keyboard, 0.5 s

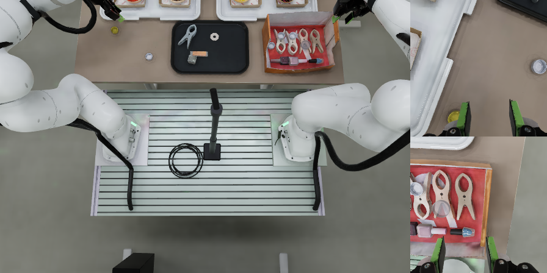R 512 918 663, -15 99 0, 99 15 2, 51. L -353 964 720, 39 92 -1, 39 -17 -90, 48. Camera 1108, -1 98 22, 100 1 0

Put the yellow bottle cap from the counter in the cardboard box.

R> d68 r25 w8 j7 L> a32 f21 w14 k2 q7 j11 x1
